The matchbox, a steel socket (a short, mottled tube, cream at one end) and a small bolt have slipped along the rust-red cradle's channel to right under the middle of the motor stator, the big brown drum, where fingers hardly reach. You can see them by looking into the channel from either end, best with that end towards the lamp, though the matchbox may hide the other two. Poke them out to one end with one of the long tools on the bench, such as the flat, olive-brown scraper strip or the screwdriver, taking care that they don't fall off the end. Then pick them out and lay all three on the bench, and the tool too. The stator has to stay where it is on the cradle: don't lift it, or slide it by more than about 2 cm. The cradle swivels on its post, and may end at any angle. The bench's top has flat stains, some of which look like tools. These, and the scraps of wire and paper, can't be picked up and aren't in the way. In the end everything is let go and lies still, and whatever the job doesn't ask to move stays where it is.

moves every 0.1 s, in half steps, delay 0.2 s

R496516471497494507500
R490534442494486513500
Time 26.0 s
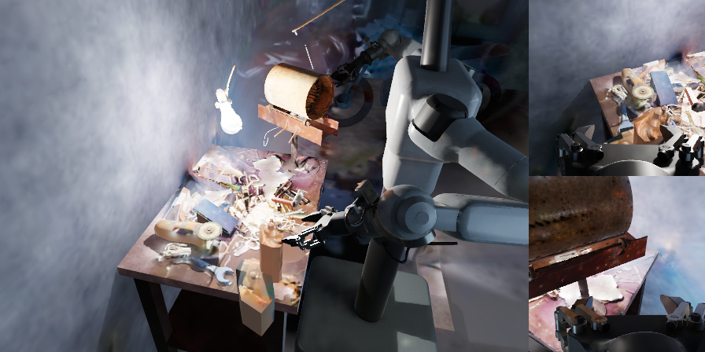C534 R582643645421558480475499597090e700620591 L517644400434558548560501580089e652612367

R487548423489482515489e519502474
R483548417488482516489e519494478
R491550430490484511472
R494542442491488509478
R490530451493490510465e507494494
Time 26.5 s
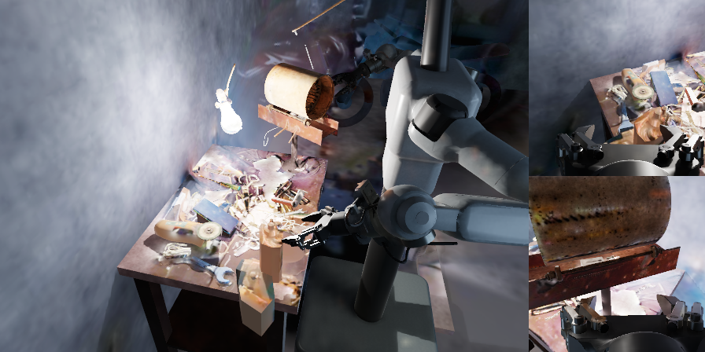C534 R578651630418547467462500593078e702621588 L517644400434558548560501580089e652612367

R492526452493490510476e507484499
R495534449493488506465
R491534447492488507476
R487538432492486512473
R489546420491486514484e500502500
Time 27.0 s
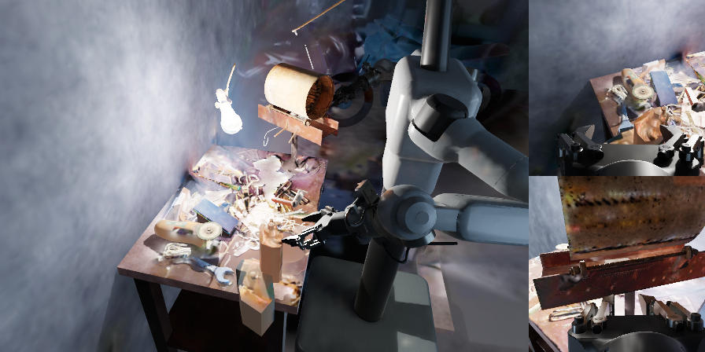C534 R576658617418537456453501588028e703622586 L517644400434558548560501580089e652612367

R486552412490486513492e499496502
R486558407491484509500
R480540429495488506500
R477522454496494503500
R486508478e498494510
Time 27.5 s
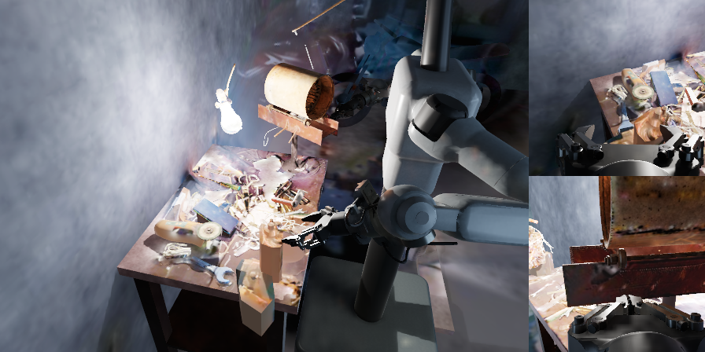C534 R573670598421526444443500582004e702624586 L517644400434558548560501580089e652612367

R494502489e500488509
R500502496
hold
hold
hold
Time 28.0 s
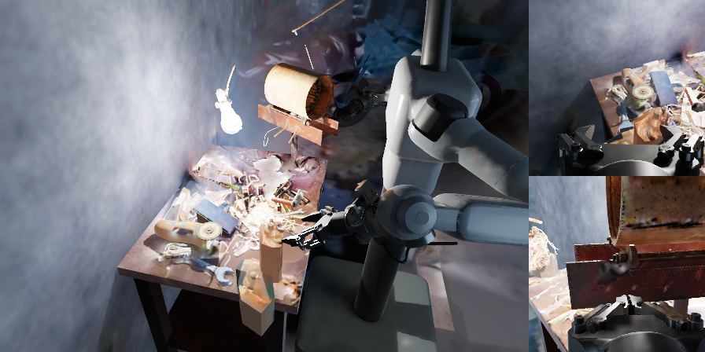C534 R570671594422524443441501581004e701624587 L517644400434558548560501580089e651611366

R493500492 L491480514496504503500
R487500485 L483460527494508504500
R483502474500504500500 L469450561485520513500e459456465
R482502467500506500500 L458452584477530520500e444444459
R479502455499510502500 L463472602473536520500
R473500443499512502500 L463480607472538522500
R470498442497514501500 L468494611474538523500
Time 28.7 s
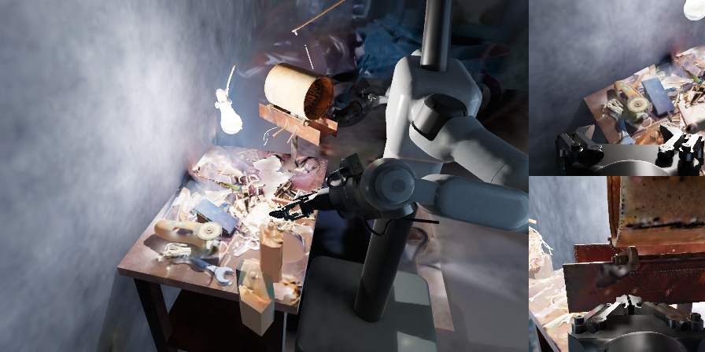C534 R566672590419525446445500583004e702625585 L509635413436558551570517569089e642605360

R468498445497512501500 L470502612474538523500e409466468
R464500450497512501500 L479516612475538521500e404464475
R458500454498514499500 L481522611473538520500
R451498457499514502500 L484530610473536520495
R450494461499514502500 L484536610475538521495
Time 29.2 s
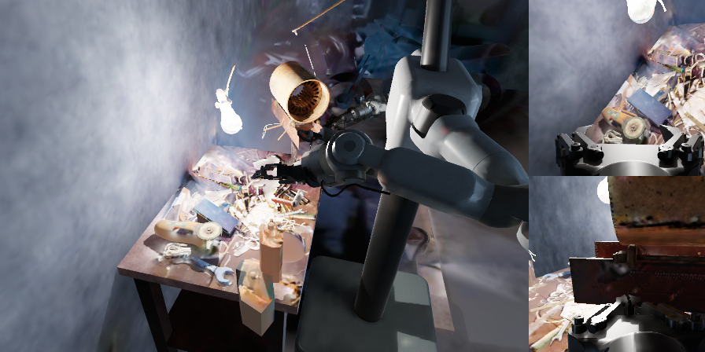C534 R557673579413525457456501590004e705627577 L501635440442558557581547535089e618598352

R447496466499514502500 L489544608475538521491
R443494471499512502500 L488548605475536521493
R442494477498512504500 L490552606474536519489
R443492484498512504500 L489556603474536519492
R450494490499512502500 L489560599473536520489
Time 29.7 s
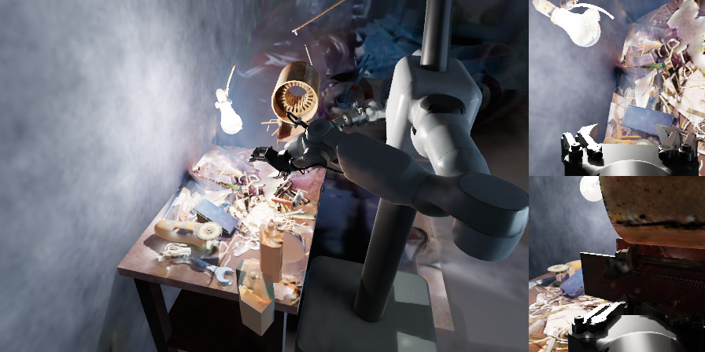C534 R544674572408525469468501595003e703634575 L496644468448561560573568494079e587595353

R454494494499510502500 L489564599473536520492
R461492497499508502500 L490568597473534520489
R467494500501508503500 L488572596473534520492
R473494501501506503500 L489576594474536519489
R479494501 L486576591473536520493e400490597
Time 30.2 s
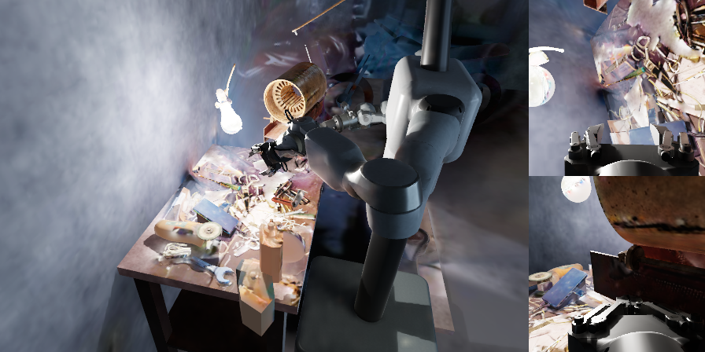C534 R534674570406525478477501597003e697643575 L493659494455566560550574455063e555596368

R496494500 L484578587473534520491e406486606
R509496500 L481576588472534522494
R521496497 L477578586472534522492
R529498496 L477580586472534522495
R526498497 L473584582472534522500
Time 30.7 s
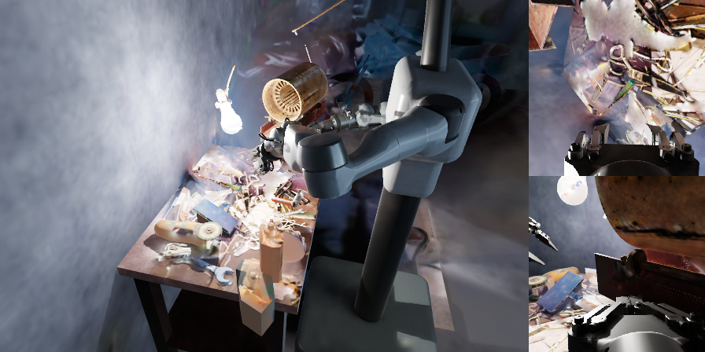C534 R531673570405524479479500598003e695645575 L490676516460571558519568429050e532595391

R519500498 L471584581472534522500
R509498500 L465584579472534522500e468498635
R504500502 L464582578472534522500e478500637
L453580573471532524500
L449580571473532525500
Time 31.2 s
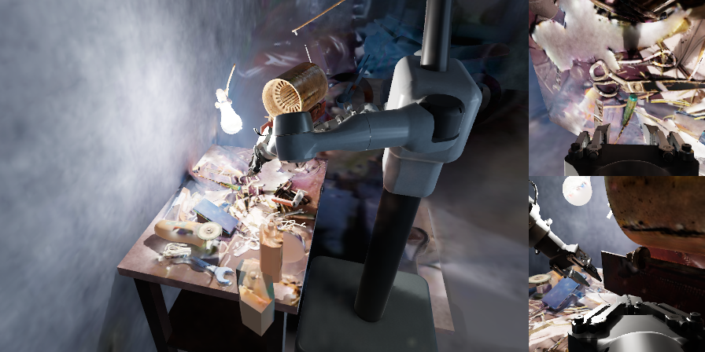C534 R536673569405524479479500598003e700641572 L485698542464578552477546414046e519597426

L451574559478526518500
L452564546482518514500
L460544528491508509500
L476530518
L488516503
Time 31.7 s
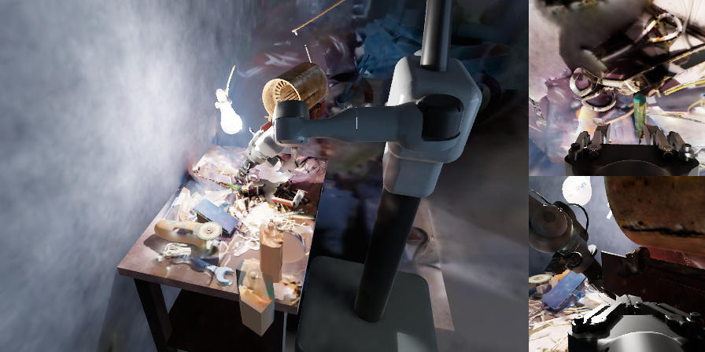C534 R536673569405524479479500598003e700641572 L475715558463581546450524417046e520603453

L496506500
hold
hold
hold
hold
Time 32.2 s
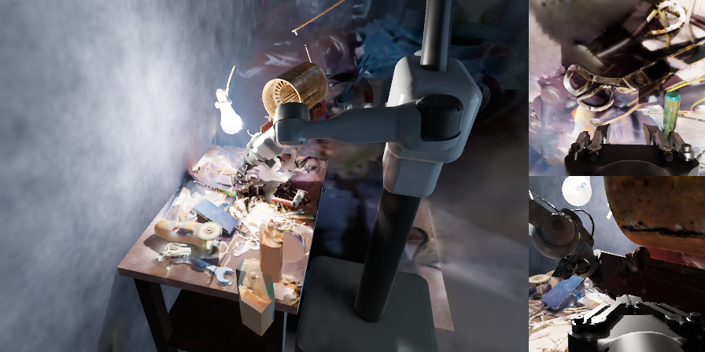C534 R536673569405524479479500598003e700641572 L473718559462581545450523417046e521606457

L494506480493498501500
L487510461488494503500
L478510443485492504495
L476512434482490505495
L477528450485492504492
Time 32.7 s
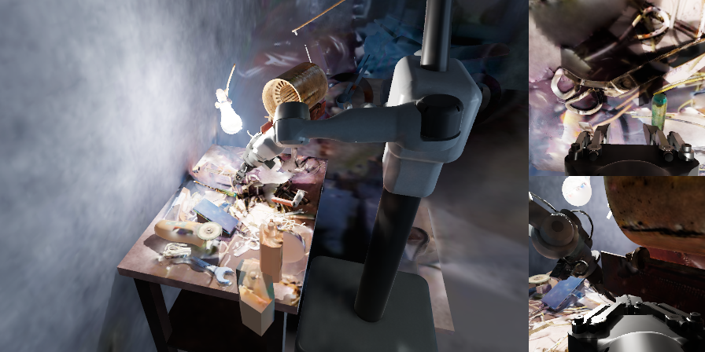C534 R536673569405524479479500598003e700641572 L471720554460583539452517414045e521606457

L488540479493496501494e506534505
L491542496497498501493e509542509
L490536502
L489526510
L487522509
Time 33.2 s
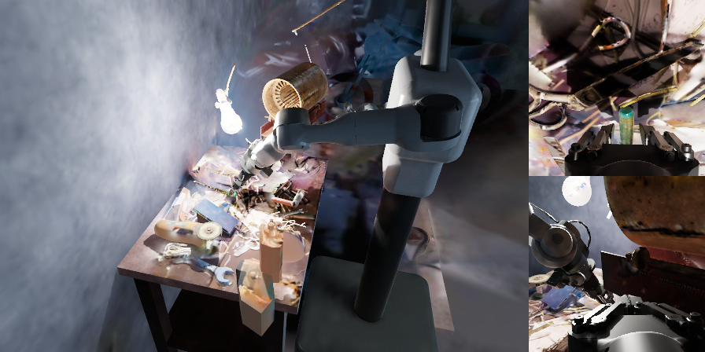C534 R536673569405524479479500598003e700641572 L467728546456585530455509411035e522610457

L491512505500500500467
L496502500500500500467
L498498499500500500478
L500498500500500500480
L500498500500500500480
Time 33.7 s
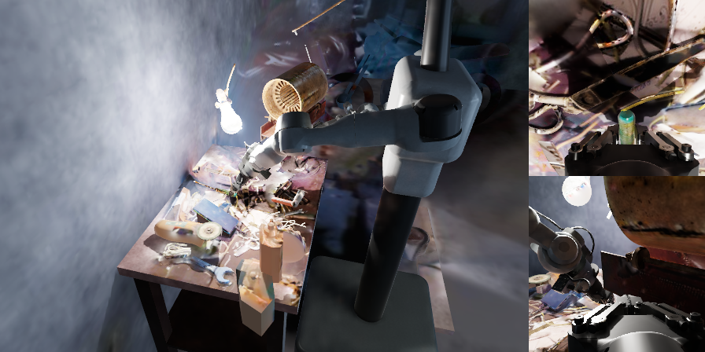C534 R536673569405524479479500598003e700641571 L465731547456585531456509411021e523613459

L500500500500500500480
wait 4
R515504509 L508478493
R530510521 L518458486
R548528549 L549454466
R557538571 L584462449
R562550593 L618476432499500497490
R562554604 L630476426
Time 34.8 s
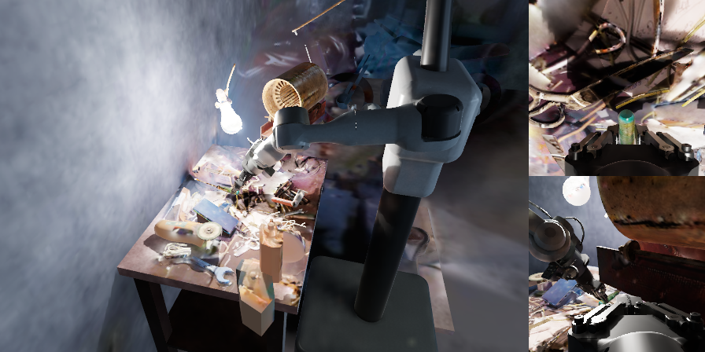C534 R541674573405523478478500597003e703638570 L468725543455584530456509410021e521607454

R555554610501502494500 L630480424
R549552613499500493500 L626480420
R541544616501498494507 L618488423
R534542622501496494507 L613492425501500498490
R522530623500494491514 L615506415
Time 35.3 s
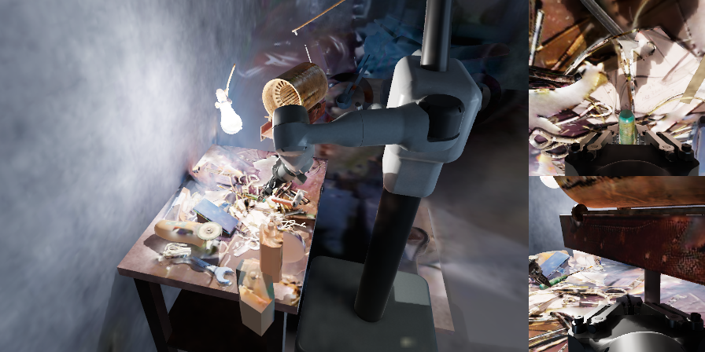C534 R557687599406526478478502597004e703633574 L499719521455584529457508410021e518599435

R515524628500492487510e450500578 L622516405
R504508632500488482514e435488596 L614530403
R494496636498486481509 L601536412
R481478630498482475507 L570538436e513552458
R473470624498480471500 L550538455e517556455
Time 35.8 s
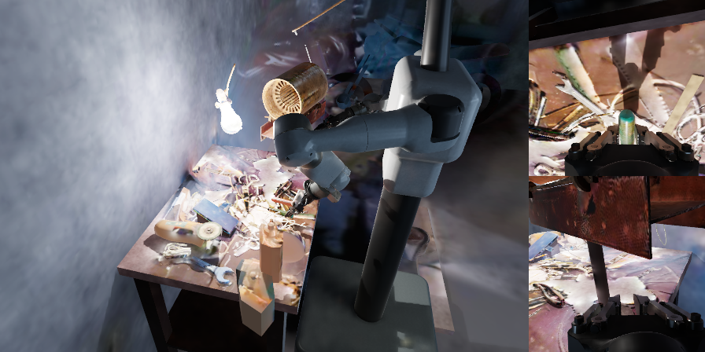C534 R564694629412535469470509595022e692631593 L525722499454584530457509410021e519601426

R462462601499480473500 L524536476
R458466580500482476500 L511534492
R460474548500488487500 L501520498500500500514
R464480530503496495500e448464531 L500506500500500500512e508516482
R480490510e480478515 L499500502500500500510e508512479
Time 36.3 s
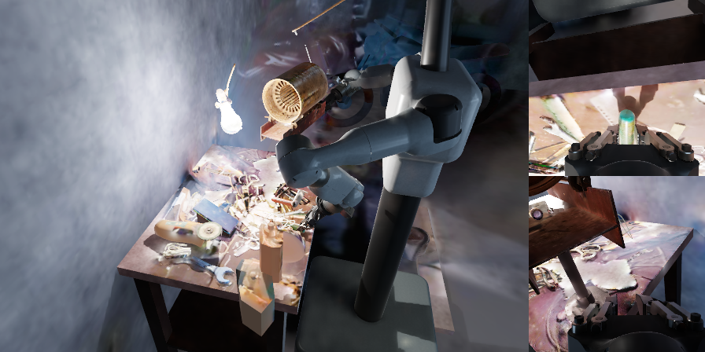C534 R558689651427551454459521589027e668618617 L534731491456585529457509410021e522611421

R494496504
R498498504
hold
hold
hold
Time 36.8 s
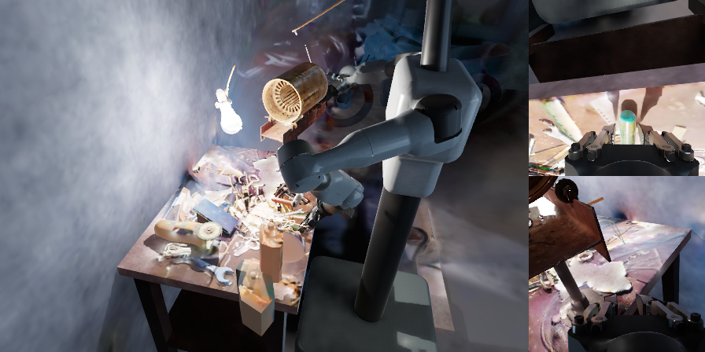C534 R555688654429553454458521588027e662614621 L534731491456585529457509410032e523612418

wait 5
L483494508500500496500
L465488514498502490500
L435482529496506480500
L424482535495508473500
L406480540495508469496
L411488540493508464500e487438527
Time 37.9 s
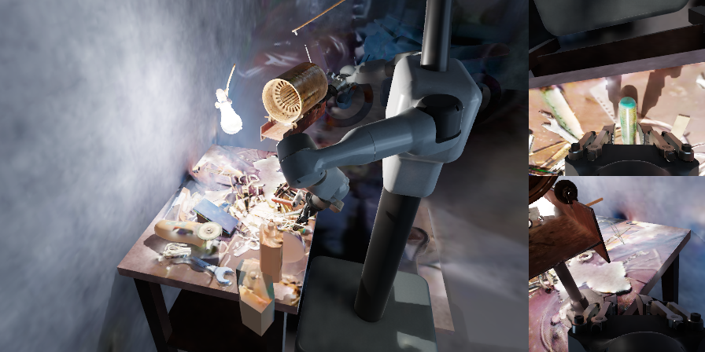C534 R555688654429553454458521588027e662614621 L528731494469591528455511411032e522606416

L404490541492508465494e485450550
L404490541492510465500
L411494534492508470495
L418496530494504475500
L438506524497502483495
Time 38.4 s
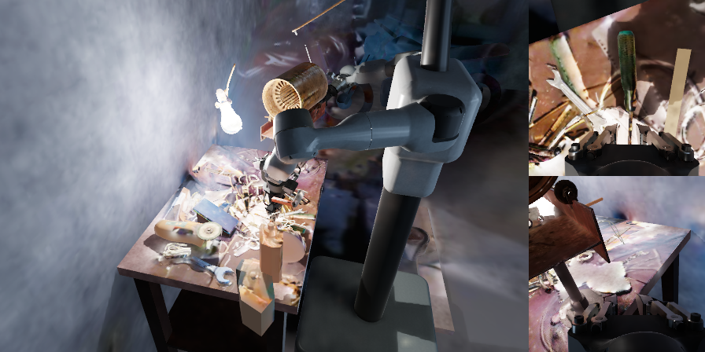C534 R555688654429553454458521588027e662614621 L511729504506598521452521415025e519595424

L447514519497500492500e497508563
L464518516497500496494e497502558
L468516512498502499500
L480510504498500499481
L493506501500500500483
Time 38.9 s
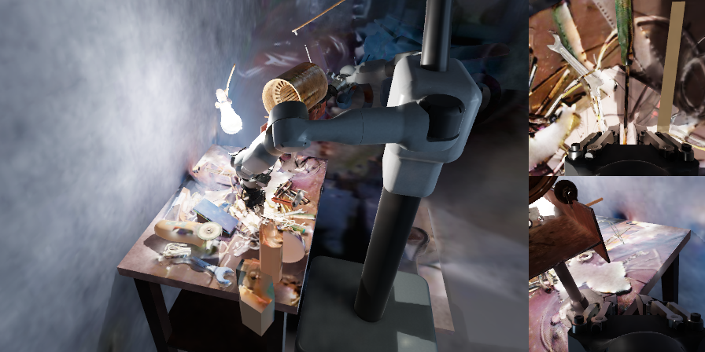C534 R555688654429553454458521588027e662614621 L499730510518597518452525416019e518597437

L502502501500500500492
hold
hold
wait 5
L508488506500490500497
L516476514500482500497
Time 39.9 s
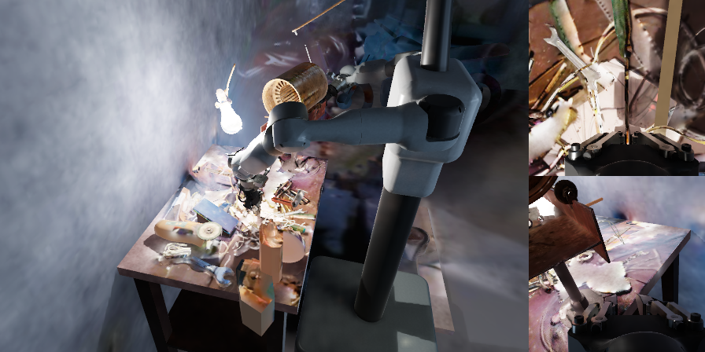C534 R555688654429553454458521588027e662614621 L497731510518597518453525416004e518598439

L523474522500476500497
L526478530502470501497
L535486534503464499497
L539488536503458499497
L540488541501454498497
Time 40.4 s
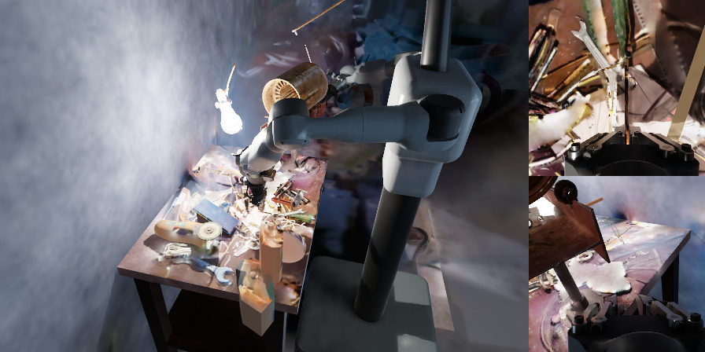C534 R555688654429553454458521588027e662614621 L501728514513597521473524407005e518596438

L547490542501454498497
L548494544503456499497
L550496543503454499497
L549498543501454498497
L550500545501454498497
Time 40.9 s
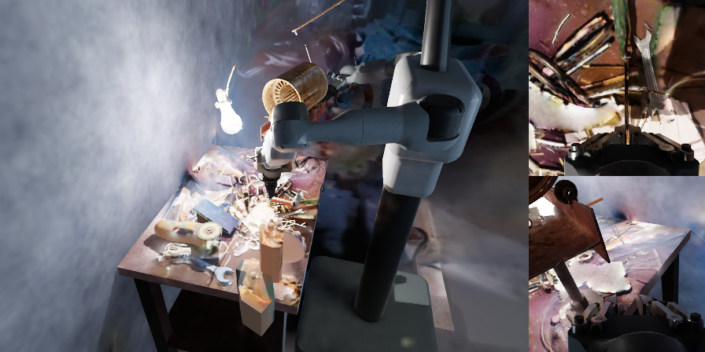C534 R555688654429553454458521588027e662614621 L511727523503597525515524404005e518598438

L544502543503458499497
L540504541503462499497
L532506535503466499497
L529506533503470499497
L520514523502478501497e503512530
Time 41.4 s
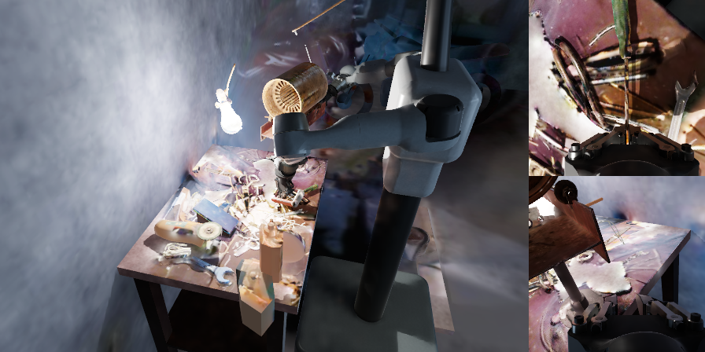C534 R555688654429553454458521588027e662614621 L521728531493597524552524418005e519606442

L512518521502486501497e504502535
L498510508499494502514
L492502503502498501511
L495500502502500501508
L496500503
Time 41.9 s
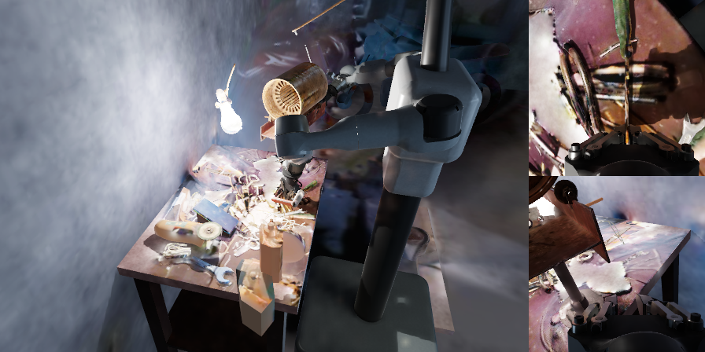C534 R555688654429553454458521588027e662614621 L525732535490597523563524426009e520610447

L498498504
L496498503
L496498503
L496498503
L496498503
L496498503
L496498503
L496498503
hold
L497498501503500493500
L498498499505502485500
L492498494508502473500
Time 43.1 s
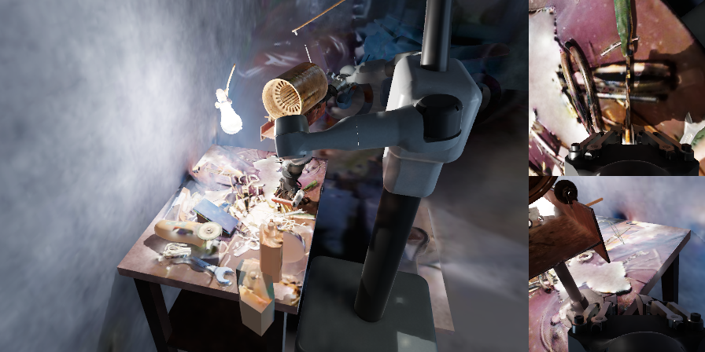C534 R555688654429553454458521588027e662614621 L525732536491597524563524426014e520610447

L492498494511502463500e497488474
L483500490513502458500e499494479
L479502488513504458500
L476506485512502459500
L483506490513502458500
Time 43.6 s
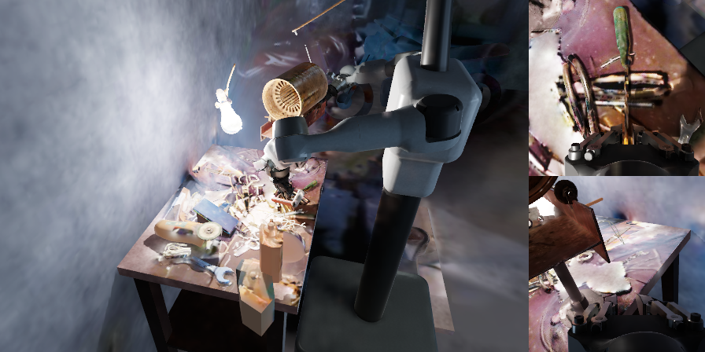C534 R555688654429553454458521588027e662614621 L526731535523591533565512424014e520609442

L483504494510500465500e510534522
L482506496507500475500e509526533
L489506495505502485500
L492508494501500489500
L496504498500500496486
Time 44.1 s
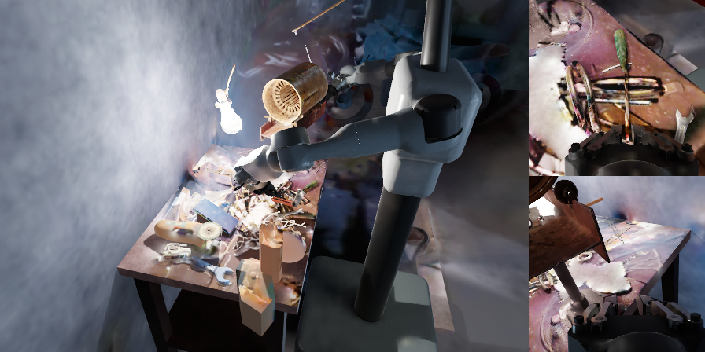C534 R555688654429553454458521588027e662614621 L523730533551576541564499423014e522617444

L500500504501500498486
L502500501500500500493
hold
hold
hold
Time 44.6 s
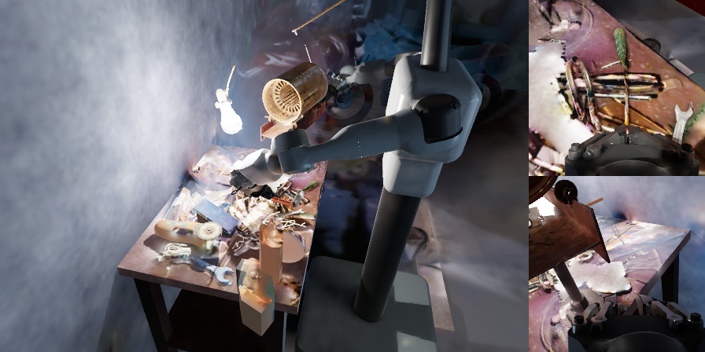C534 R555688654429553454458521588027e662614621 L522731533553574541564497423005e522619445

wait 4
L492478494501498498497
L484456486
L457436464506494501497
L442428449511490501497
L428428433513486500497e491442425
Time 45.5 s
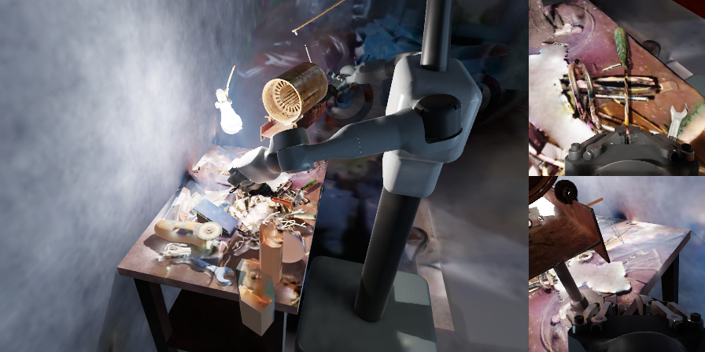C534 R555688654429553454458521588027e662614621 L520726530553574542565497424005e521616441

L425426434515484500497e496444428
L420428430516482503497
L420424430520478500497
L428410451525472498497
L432398466529470500497
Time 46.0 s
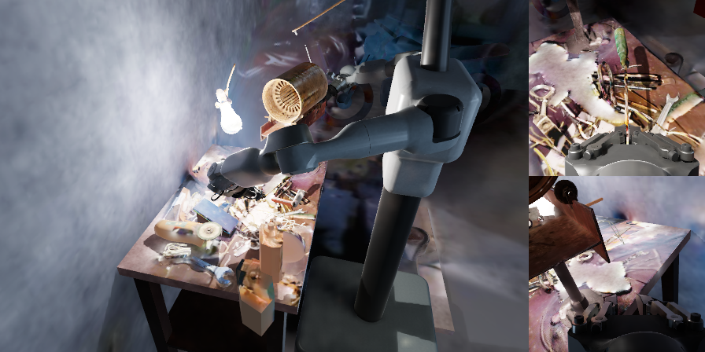C534 R555688654429553454458521588027e662614621 L501707513545567559575507435005e521604421

L460402497526474501497
L480410519522476499497
L506436529516488499497
L513462524506496501497
L510482516
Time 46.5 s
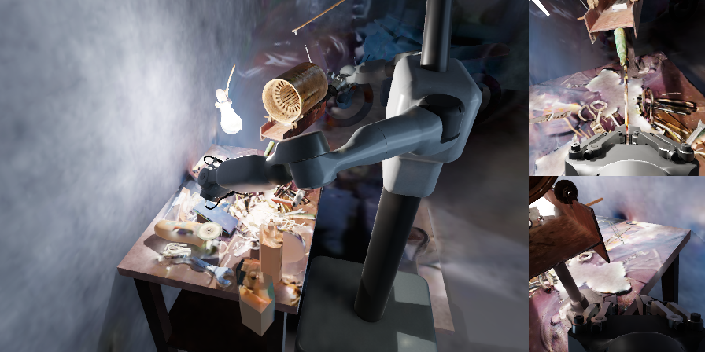C534 R555688654429553454458521588027e662614621 L488686509528553580588518457005e526598402

L504490506
hold
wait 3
L502492510500500509497
L503484517499500517497
L510468531497498530497
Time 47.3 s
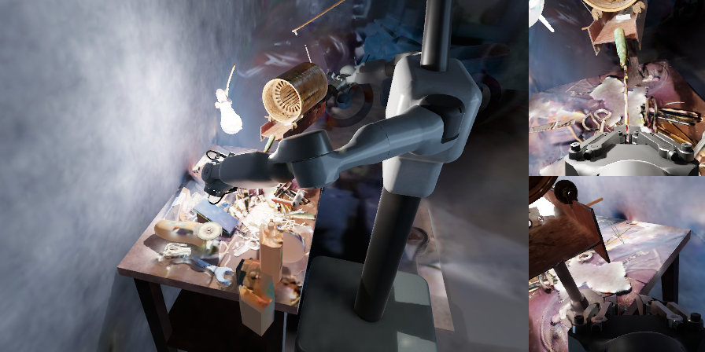C534 R555688654429553454458521588027e662614621 L489681512526552582589520459005e527596399

L514460540496498538497
L529452551496500542497
L532454559498500543497
L543462573498504541497
L550470583499506539497
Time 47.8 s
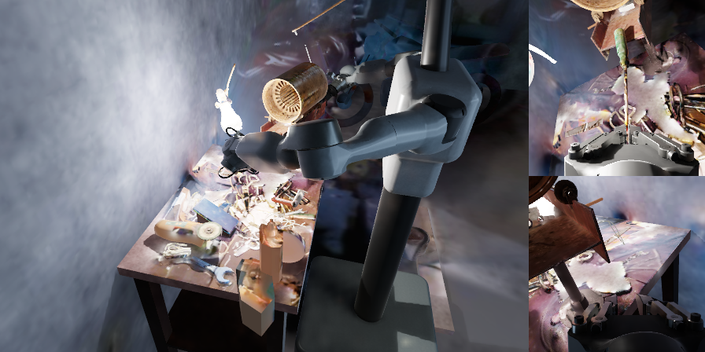C534 R555688654429553454458521588027e662614621 L490672521504560580580546461005e529587396

L551482584501510527497
L545492578501510516497
L527498561502506510497
L524500544501506507497
L510502520
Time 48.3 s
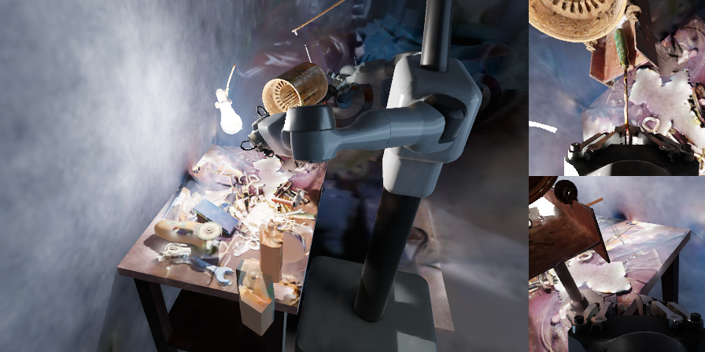C534 R555688654429553454458521588027e662614621 L499667540492559580563565458005e526583403

L506500507
hold
hold
L507502512
L516502523
L523500531500498500497
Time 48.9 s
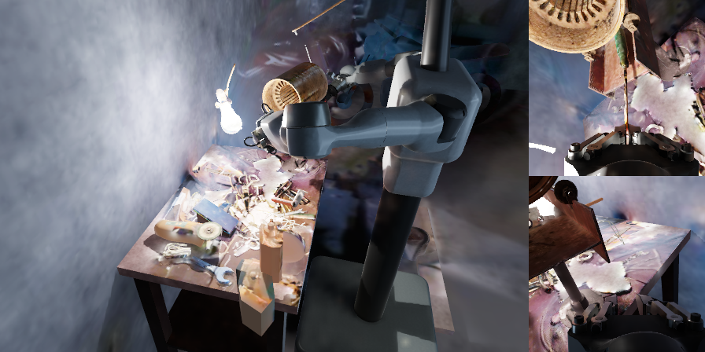C534 R555688654429553454458521588027e662614621 L501667544492559581560567457005e524583407

L524500529
L522498533
L516498536500502500497
L508498544500506500497
L503498546500508500497
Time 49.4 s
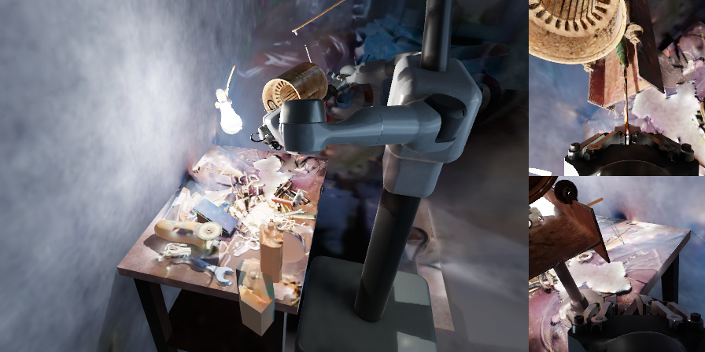C534 R555688654429553454458521588027e662614621 L505667551491559580561567457004e522584413

L505498546500506500497
L512500545501506498497
L522502548499506497497
L524502547499504497497
L528500548500504496497
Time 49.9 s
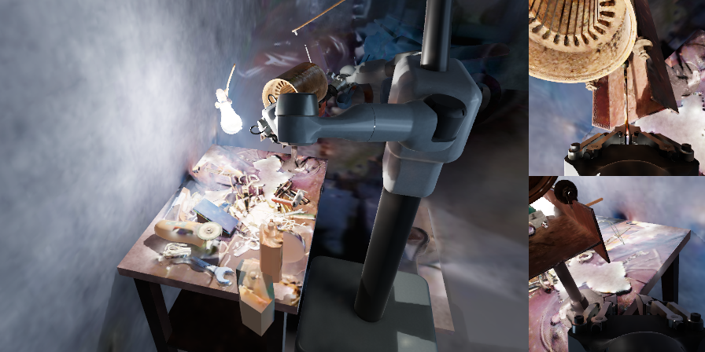C534 R555688654429553454458521588027e662614621 L508666563496559581559567454004e520585423

L525502545498504495497
L522502543498504495497
L520504542497504492497e496520536
L518504537497504492497e498522532
L515504534499502493497
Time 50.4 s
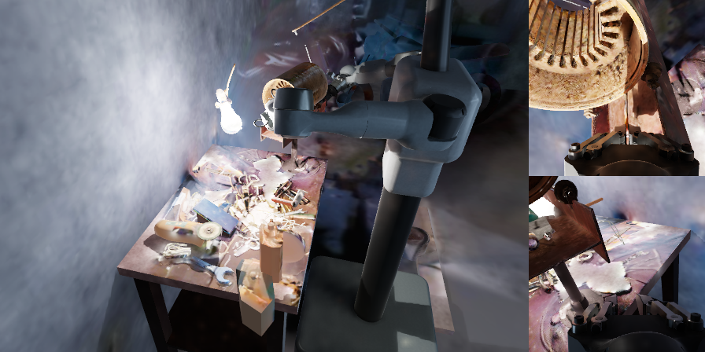C534 R555688654429553454458521588027e662614621 L515667574502560580560563450004e518586433

L507502519
L501500507
hold
hold
hold
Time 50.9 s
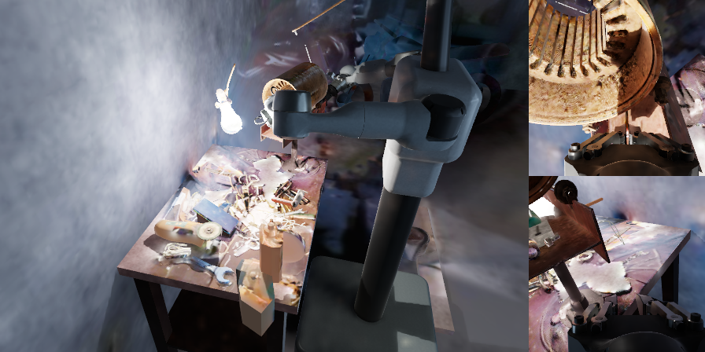C534 R555688654429553454458521588027e662614621 L517667579506561579561560449004e518589437

R506490505501498498500 L491498481500498504497
R515480511503498499500 L482494458503496508497
R524464515511490496500 L466492427502494510497
R530456512515482492500 L461494409502494510497
R526442501520478490500e508454506 L454496395503492508497
R524434491523476489500e519474498 L456500387502492505497
